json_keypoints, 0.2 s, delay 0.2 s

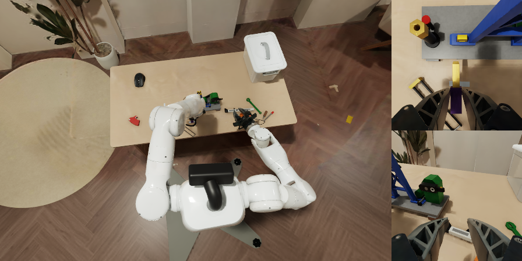R 494 -219 110, 84 35 -40, 39 -92 0, 34. L 479 53 68, 16 6 -99, 14 -99 -4, 16. Camera -32 48 1280, 33 -1 -94, -5 -100 0
{"right": {"points": [392.5, -261.2, 158.0, 483.4, -193.7, 110.0, 504.3, -243.6, 109.8]}, "left": {"points": [459.2, 46.3, 186.4, 481.1, 35.5, 67.5, 476.3, 70.8, 68.8]}}

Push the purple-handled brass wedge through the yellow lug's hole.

{"right": {"points": [392.6, -262.0, 158.1, 483.4, -194.3, 110.0, 504.4, -244.7, 109.8]}, "left": {"points": [476.2, 44.4, 176.4, 495.1, 39.4, 57.6, 492.4, 59.2, 58.0]}}
